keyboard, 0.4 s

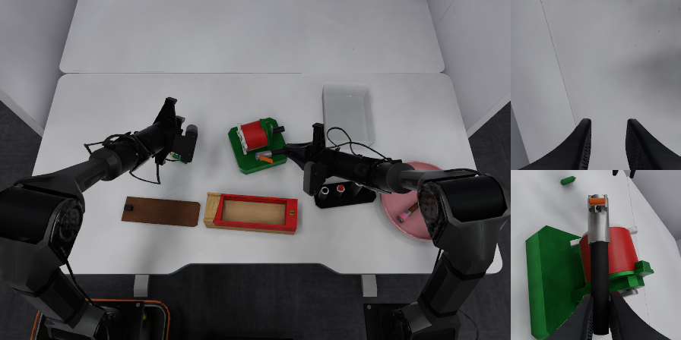R 82 765 392, -80 38 47, -2 -79 61, 11. L -193 766 466, 22 68 70, -27 73 -62, 24. Camera 876, 0 91 41, 100 0 0

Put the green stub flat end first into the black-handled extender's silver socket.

R> x11 L> a24 f28 w2 k13 q2 j9
